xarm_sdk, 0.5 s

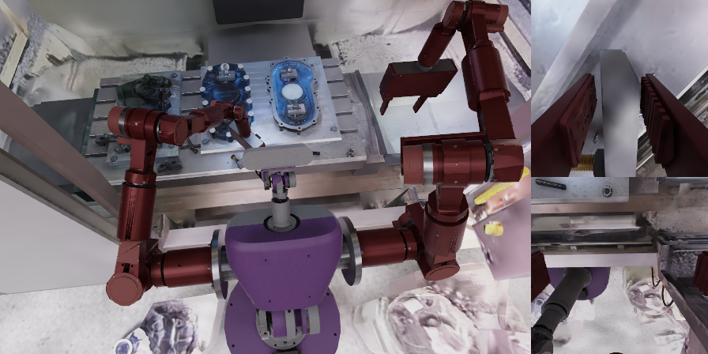R 379 -391 389, -1 0 -100, -2 -100 0, 92. L 492 64 34, 7 -8 -99, -79 -62 -1, 27. Camera -166 48 1099, 45 -3 -89, -10 -99 -2
right.set_servo_cartesian([379.4, -390.7, 389.1, -179.8, 0.5, -1.0])
right.set_gripper_position(850)
left.set_servo_cartesian([492.4, 64.0, 34.4, -179.5, -6.2, -52.1])
left.set_gripper_position(253)

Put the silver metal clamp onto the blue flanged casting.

right.set_servo_cartesian([379.4, -390.8, 389.1, -179.8, 0.5, -1.0])
left.set_servo_cartesian([491.7, 63.7, 27.2, -179.5, -6.2, -52.1])
left.set_gripper_position(0)
